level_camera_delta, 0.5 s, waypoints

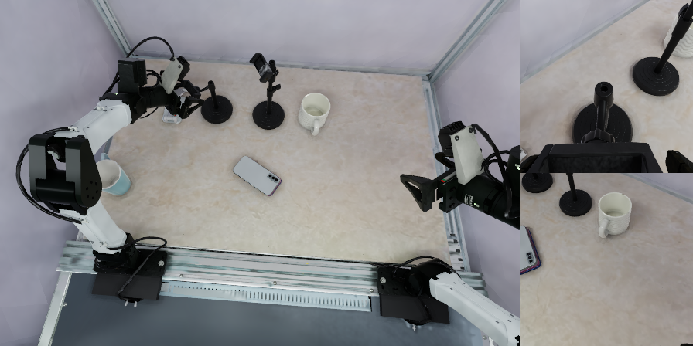R 338 535 221, -39 64 66, 86 0 51, 91. L -202 724 545, 68 52 51, 63 -5 -78, 91. Camera 883, 1 93 37, 100 -1 0

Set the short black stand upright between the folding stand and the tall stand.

R500500500499499500501 L481475485500499500501
